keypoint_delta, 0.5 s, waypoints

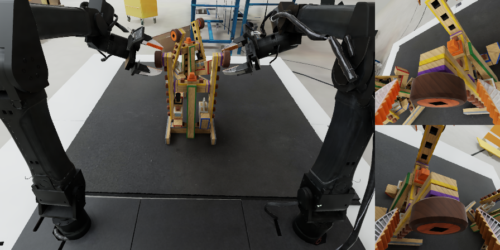R 131 254 625, -86 44 24, 1 -45 89, 82. L -94 249 619, 88 40 26, -1 56 -83, 81. Camera 557, 0 64 77, 100 -1 0

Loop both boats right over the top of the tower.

R500500500501482536499518464 L500501501500478532500522466
